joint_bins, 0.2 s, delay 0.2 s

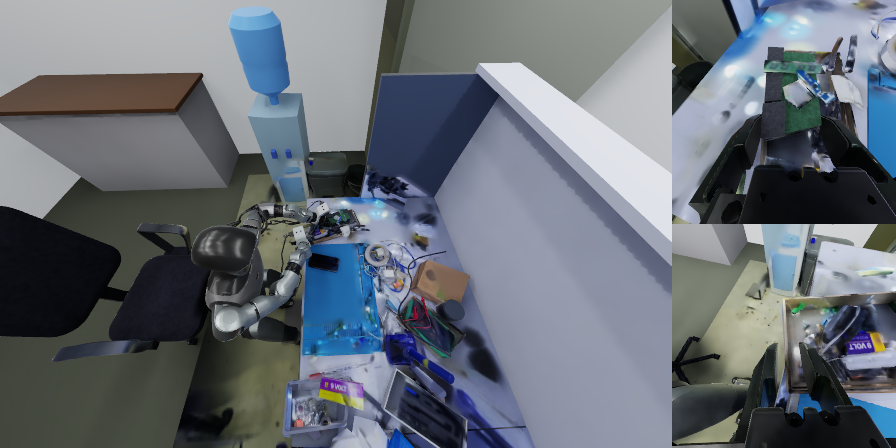R joints -81 26 68 54 28 21 35, 144 267 23, -22 74 -63, 96 29 0, 23. L joints 3 66 13 -6 -79 29 22, 293 361 49, 76 25 -60, 32 -95 1, 61. Camera 312 -196 892, 1 53 -85, 100 -1 0

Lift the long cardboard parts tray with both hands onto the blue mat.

128 127 128 125 128 131 127 0 128 128 128 128 128 128 128 63
